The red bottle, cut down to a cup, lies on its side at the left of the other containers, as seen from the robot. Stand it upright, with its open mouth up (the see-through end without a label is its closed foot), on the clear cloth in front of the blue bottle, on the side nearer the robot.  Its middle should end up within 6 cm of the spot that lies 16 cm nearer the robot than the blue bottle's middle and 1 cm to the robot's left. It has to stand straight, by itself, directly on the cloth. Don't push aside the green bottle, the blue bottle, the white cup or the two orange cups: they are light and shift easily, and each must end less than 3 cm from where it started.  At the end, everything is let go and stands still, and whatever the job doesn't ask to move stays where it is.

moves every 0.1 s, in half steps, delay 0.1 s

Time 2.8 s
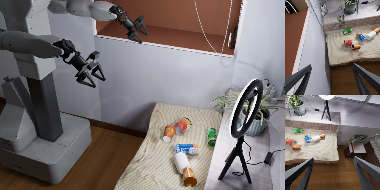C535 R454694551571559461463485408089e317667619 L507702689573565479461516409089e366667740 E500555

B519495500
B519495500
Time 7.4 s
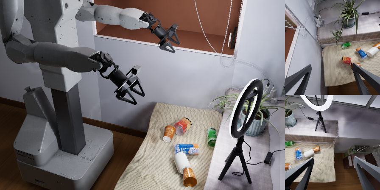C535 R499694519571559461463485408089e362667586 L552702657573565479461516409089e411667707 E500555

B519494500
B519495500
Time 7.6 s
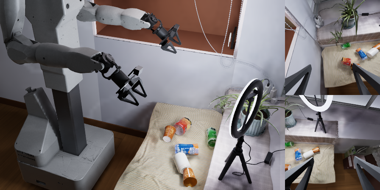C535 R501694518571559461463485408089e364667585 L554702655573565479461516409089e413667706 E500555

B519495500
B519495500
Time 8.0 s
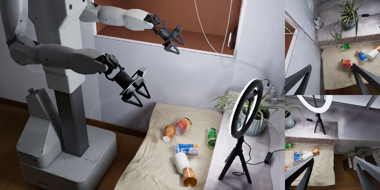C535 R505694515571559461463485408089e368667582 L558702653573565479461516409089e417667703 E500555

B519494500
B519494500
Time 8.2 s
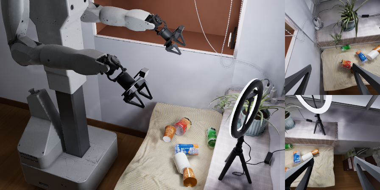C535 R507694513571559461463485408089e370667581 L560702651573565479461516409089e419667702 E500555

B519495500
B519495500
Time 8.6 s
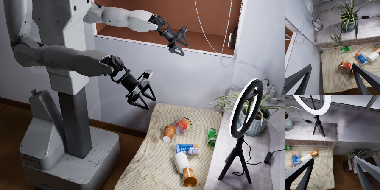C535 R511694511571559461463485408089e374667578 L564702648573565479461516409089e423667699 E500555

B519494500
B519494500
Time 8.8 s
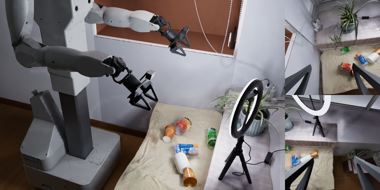C535 R513694509571559461463485408089e376667576 L566702647573565479461516409089e425667698 E500555

B519495500
B519495500
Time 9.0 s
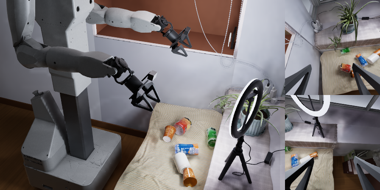C535 R515694508571559461463485408089e378667575 L568702645573565479461516409089e427667696 E500555

B514496500
B509497500
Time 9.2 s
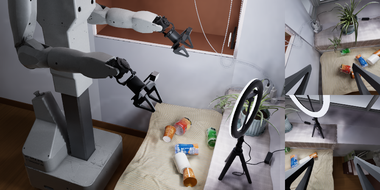C535 R517694506571559461463485408089e380667574 L570702644573565479461516409089e428667695 E500555

B505497500
hold
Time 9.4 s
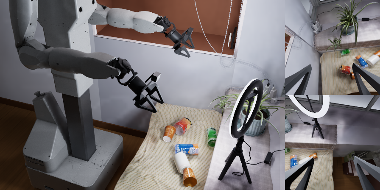C535 R518694506571559461463485408089e381667573 L571702643573565479461516409089e430667694 E500555

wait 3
R500514500e500514500 L500516500e500514500
R500528500e500528500 L500528500e500528500
R500540500e500540500 L500540500e500540500
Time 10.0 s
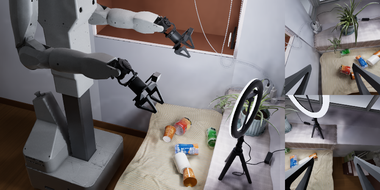C535 R518695505571559461463485408089e381668573 L571703643573565479461516409089e430668694 E500555

R500544500e500544500 L500546500e500544500
R500546500e500546500 L500546500e500546500
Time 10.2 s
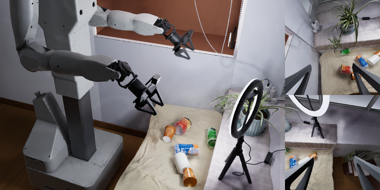C535 R518698505571559461463485408089e381671573 L571706643573565479461516409089e430671694 E500555

R500546500e500546500 L502544499e502546499
R500546500e500546500 L500546500e500546500
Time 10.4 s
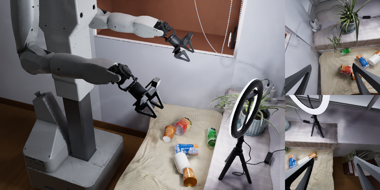C535 R518701505571559461463485408089e381674573 L571709643573565479461516409089e430674694 E500555

R500546500e500546500 L500546500e500546500
R500546500e500546500 L500546500e500546500
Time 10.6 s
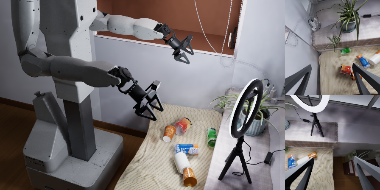C535 R518705505571559461463485408089e381678573 L571713643573565479461516409089e430678694 E500555

R500546500e500546500 L500546500e500546500
R500546500e500546500 L500546500e500546500
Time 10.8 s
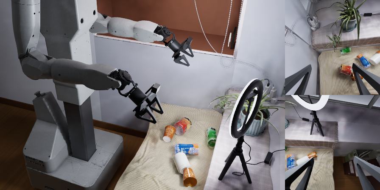C535 R518708505571559461463485408089e381681573 L571716643573565479461516409089e430681694 E500555

R500546500e500546500 L500546500e500546500
R500546500e500546500 L500546500e500546500
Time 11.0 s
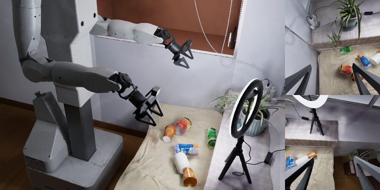C535 R518712505571559461463485408089e381685573 L571720643573565479461516409089e430685694 E500555

R500546500e500546500 L500546500e500546500
R500546500e500546500 L500546500e500546500
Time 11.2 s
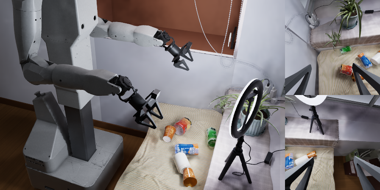C535 R518715505571559461463485408089e381688573 L571723643573565479461516409089e430688694 E500555

R500546500e500546500 L500546500e500546500
R500546500e500546500 L500546500e500546500
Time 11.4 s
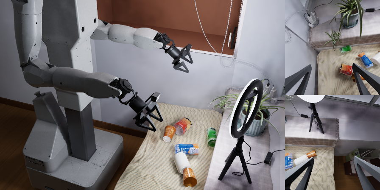C535 R518719505571559461463485408089e381692573 L571727643573565479461516409089e430692694 E500555

R500546500e500546500 L500546500e500546500
R500546500e500546500 L500546500e500546500
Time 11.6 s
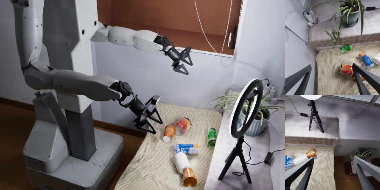C535 R518722505571559461463485408089e381695573 L571730643573565479461516409089e430695694 E500555

R500546500e500546500 L500546500e500546500
R500546500e500546500 L500546500e500546500
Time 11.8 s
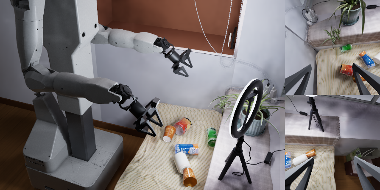C535 R518726505571559461463485408089e381699573 L571734643573565479461516409089e430699694 E500555

R500546500e500546500 L500546500e500546500
R500546500e500546500 L500546500e500546500
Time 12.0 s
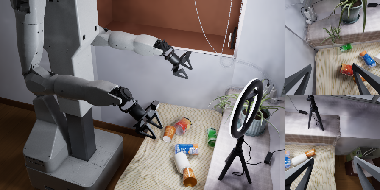C535 R518729505571559461463485408089e381702573 L571737643573565479461516409089e430702694 E500555

R500546500e500546500 L500546500e500546500
R500546500e500546500 L500546500e500546500
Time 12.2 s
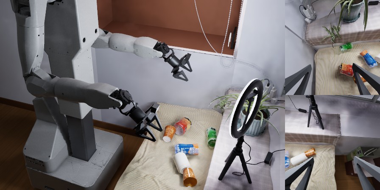C535 R518733505571559461463485408089e381706573 L571741643573565479461516409089e430706694 E500555

R500546500e500546500 L500546500e500546500
R500546500e500546500 L500546500e500546500
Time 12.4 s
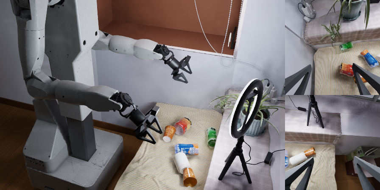C535 R518736505571559461463485408089e381709573 L571744643573565479461516409089e430709694 E500555

R500546500e500546500 L500546500e500546500
R500546500e500546500 L500546500e500546500
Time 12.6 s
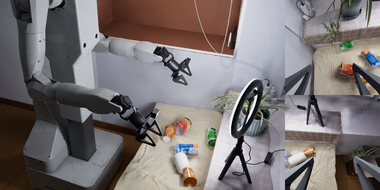C535 R518740505571559461463485408089e381713573 L571748643573565479461516409089e430713694 E500555

R500546500e500546500 L500546500e500546500
R500548500e500546500 L500546500e500546500
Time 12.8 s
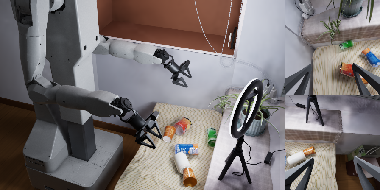C535 R518743505571559461463485408089e381716573 L571751643573565479461516409089e430716694 E500555

R500546500e500546500 L500546500e500546500
R500534500e500534500 L500534500e500534500
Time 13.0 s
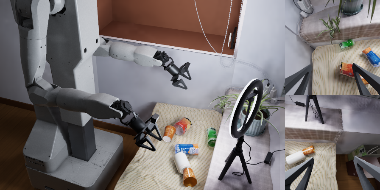C535 R518747505571559461463485408089e381720573 L571755643573565479461516409089e430719694 E500555

R500522500e500522500 L500522500e500522500
R500512500e500514500 L502512499e500514500
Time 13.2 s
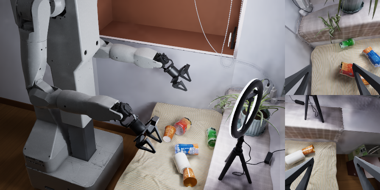C535 R518749505571559461463485408089e381722573 L571757643573565479461516409089e430722694 E500555

R500508500e500514500 L502510499e500514500
R500508500e500514500 L500510500e500514500
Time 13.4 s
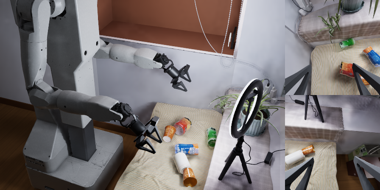C535 R518750505571559461463485408089e381723573 L571758643573565479461516409089e430722694 E500555

R500512500e500514500 L500512500e500514500
R500512500e500512500 L500512500e500512500
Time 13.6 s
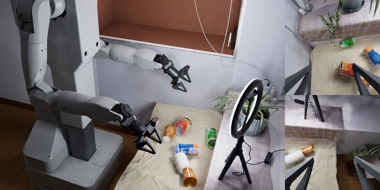C535 R518750505571559461463485408089e381723573 L571759643573565479461516409089e430723694 E500555

R500510500e500512500 L500508500e500512500
R500508500e500514500 L500508500e500514500
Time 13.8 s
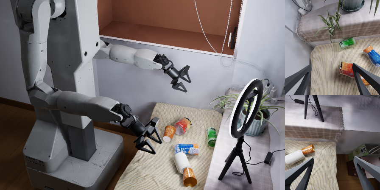C535 R518751505571559461463485408089e381724573 L571759643573565479461516409089e430723694 E500555

R502508499e499514498 L500510500e500516500
R502512499e499514498 L500512500e500514500
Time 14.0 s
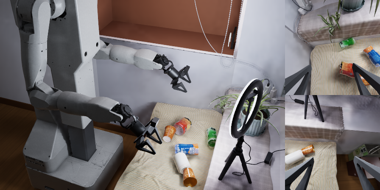C535 R518751505571559461463485408089e381724573 L571760643573565479461516409089e430724694 E500555

R500510500e500512500 L500510500e500512500
R500508500e500512500 L500510500e500512500
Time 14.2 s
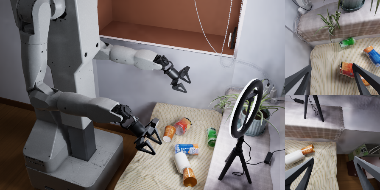C535 R518752505571559461463485408089e381725573 L571761643573565479461516409089e430725694 E500555

R500510500e500514500 L500508500e500514500
R500510500e500514500 L500508500e500514500
